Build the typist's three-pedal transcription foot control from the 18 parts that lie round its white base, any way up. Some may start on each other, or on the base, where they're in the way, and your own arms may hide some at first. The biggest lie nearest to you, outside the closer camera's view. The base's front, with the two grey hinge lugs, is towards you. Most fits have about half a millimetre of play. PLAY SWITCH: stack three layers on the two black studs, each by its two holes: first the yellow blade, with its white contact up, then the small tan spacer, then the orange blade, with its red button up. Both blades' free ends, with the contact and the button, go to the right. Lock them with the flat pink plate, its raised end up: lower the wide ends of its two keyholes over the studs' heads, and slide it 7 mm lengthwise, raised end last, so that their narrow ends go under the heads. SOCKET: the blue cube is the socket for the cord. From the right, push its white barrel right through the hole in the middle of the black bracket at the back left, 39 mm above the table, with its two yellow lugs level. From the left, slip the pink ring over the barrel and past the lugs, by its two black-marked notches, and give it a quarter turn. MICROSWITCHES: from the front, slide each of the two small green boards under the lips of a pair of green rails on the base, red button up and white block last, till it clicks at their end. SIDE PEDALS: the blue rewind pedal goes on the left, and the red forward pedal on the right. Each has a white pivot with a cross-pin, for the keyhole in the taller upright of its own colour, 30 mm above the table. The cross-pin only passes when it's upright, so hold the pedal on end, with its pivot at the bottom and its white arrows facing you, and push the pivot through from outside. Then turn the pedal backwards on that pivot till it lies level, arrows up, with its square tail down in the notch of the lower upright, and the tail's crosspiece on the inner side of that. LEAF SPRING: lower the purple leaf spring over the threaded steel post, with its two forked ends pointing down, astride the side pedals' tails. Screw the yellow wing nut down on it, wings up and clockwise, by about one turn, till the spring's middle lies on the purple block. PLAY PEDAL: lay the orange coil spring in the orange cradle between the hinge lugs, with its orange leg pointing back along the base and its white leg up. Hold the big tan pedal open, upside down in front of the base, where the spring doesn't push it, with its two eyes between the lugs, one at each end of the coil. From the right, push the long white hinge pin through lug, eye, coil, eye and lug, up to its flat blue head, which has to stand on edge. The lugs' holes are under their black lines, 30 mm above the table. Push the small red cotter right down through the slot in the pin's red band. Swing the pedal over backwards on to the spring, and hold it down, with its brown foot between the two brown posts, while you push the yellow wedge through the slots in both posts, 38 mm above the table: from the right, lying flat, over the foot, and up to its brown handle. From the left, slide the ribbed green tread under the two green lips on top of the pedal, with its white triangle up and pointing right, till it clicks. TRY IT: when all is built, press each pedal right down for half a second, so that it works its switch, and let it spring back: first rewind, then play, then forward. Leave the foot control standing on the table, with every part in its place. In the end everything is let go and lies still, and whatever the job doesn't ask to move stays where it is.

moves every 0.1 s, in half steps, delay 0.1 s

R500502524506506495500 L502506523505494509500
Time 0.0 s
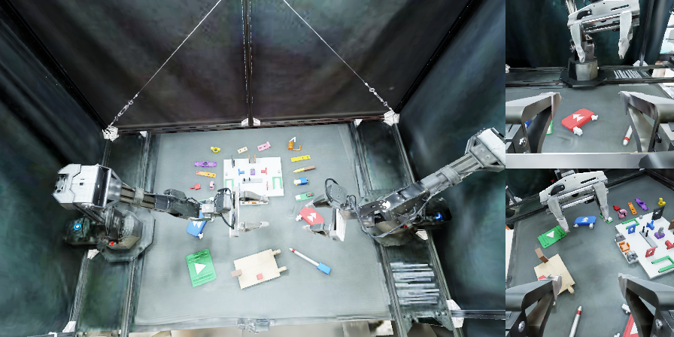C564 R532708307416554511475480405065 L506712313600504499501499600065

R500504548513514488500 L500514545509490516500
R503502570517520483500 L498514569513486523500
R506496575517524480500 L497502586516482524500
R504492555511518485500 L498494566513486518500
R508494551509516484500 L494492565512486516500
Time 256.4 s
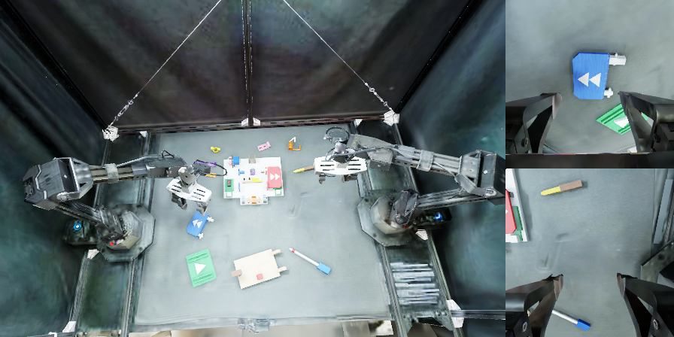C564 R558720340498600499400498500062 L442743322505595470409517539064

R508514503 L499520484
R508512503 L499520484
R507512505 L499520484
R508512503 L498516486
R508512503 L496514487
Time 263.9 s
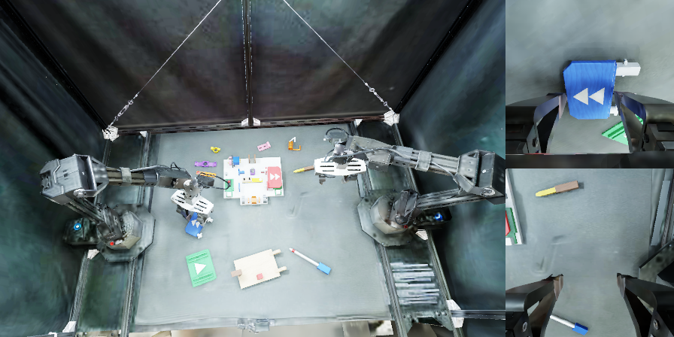C564 R559722341500600500400500500062 L441755316502595468411516542052

L505462503
L505464503
L505472503
L505478503
L507484502
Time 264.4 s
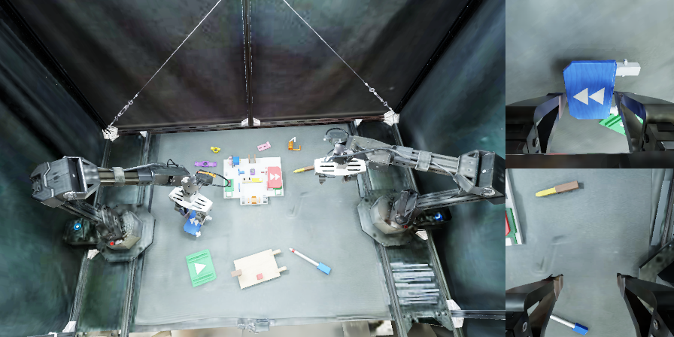C564 R559722341500600500400500500062 L441749316502595468411516542052

L507488502
L507490502
L505492503
L505492503
L505492503
L505492503
L505492503
L505492503
L505492503
L504492502
L504494502
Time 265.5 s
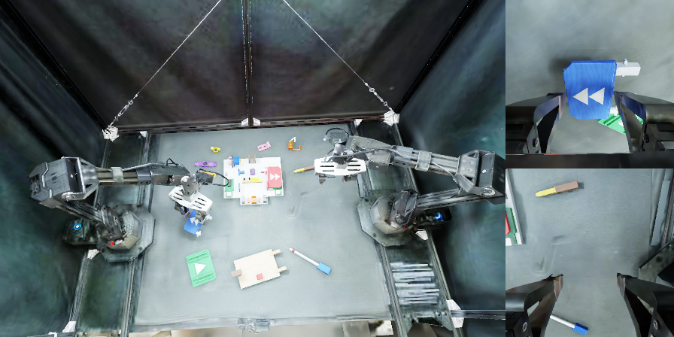C564 R559722341500600500400500500062 L442748317503595468411517542052

hold
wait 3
L501488513514498506500
L503478527528496513500
L497482530533496519500
L491488529533496522500
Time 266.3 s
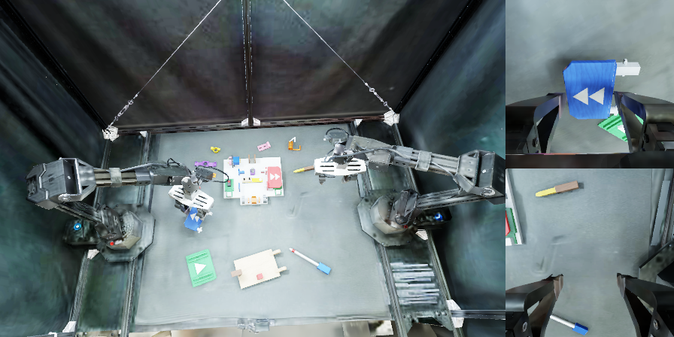C564 R559722341500600500400500500062 L442745320499598478409508540052

L485496532534494523500
L483502532535494525500
L483506532535494525500
L482506534535492525500
L487504536537492521500
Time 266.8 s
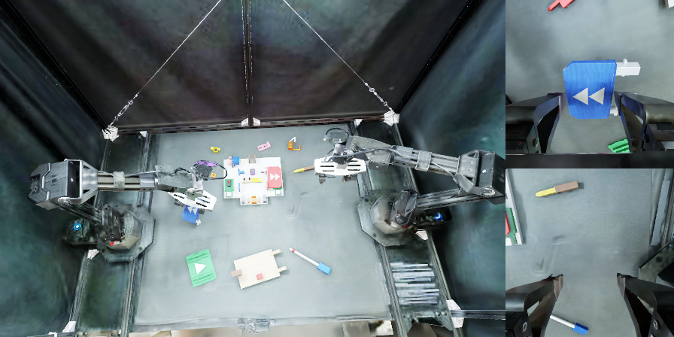C564 R559722341500600500400500500062 L439744327483599503407483531052

L488502538539494519500
L492498536540494515500
L495496537540494512500
L502492538543494510500
L506490537544496507500
